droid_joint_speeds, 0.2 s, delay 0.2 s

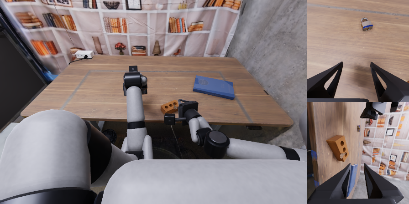R joints -14 60 -69 -140 -60 54 -2, 453 -67 119, 92 25 -30, 29 8 95, 34. L joints 4 -16 -5 -123 -21 82 -1, 591 157 86, 66 8 -75, 12 -99 0, 73. Torso joints 680. Base. Camera 62 58 541, 69 0 -72, 0 -100 0

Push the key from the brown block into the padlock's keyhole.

[0.00, 0.00, 0.00, 0.00, 0.00, 0.00, 0.00, 0.61, 0.00, 0.00, 0.00, 0.00, 0.00, 0.00, 0.00, 0.18, 0.000, 0.049, -0.004, 0.00]
